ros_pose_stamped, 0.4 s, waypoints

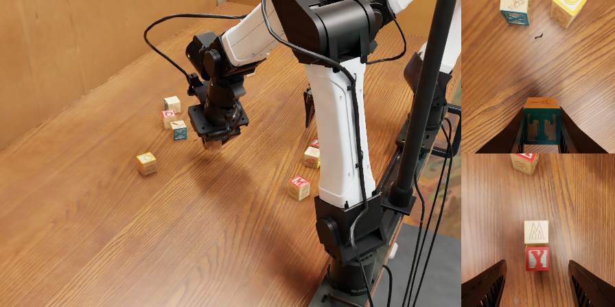R 169 -90 64, 9 42 -91, 100 -2 9, 58. L 351 41 53, 30 -23 -93, -61 -79 0, 30. Camera -114 841 673, 38 -72 -57, -88 -47 0
right_pose: {position: {x: 0.1690, y: -0.0896, z: 0.0644}, orientation: {x: -0.689, y: -0.691, z: -0.184, w: 0.117}}
right_gripper: {position: 0.0576}
left_pose: {position: {x: 0.3510, y: 0.0413, z: 0.0526}, orientation: {x: 0.929, y: -0.315, z: 0.183, w: 0.061}}
left_gripper: {position: 0.0296}

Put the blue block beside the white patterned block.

right_pose: {position: {x: 0.1610, y: -0.1642, z: 0.0975}, orientation: {x: -0.783, y: -0.578, z: -0.191, w: 0.125}}
right_gripper: {position: 0.0581}
left_pose: {position: {x: 0.2525, y: 0.0174, z: 0.0880}, orientation: {x: 0.820, y: -0.532, z: 0.182, w: 0.104}}
left_gripper: {position: 0.0123}
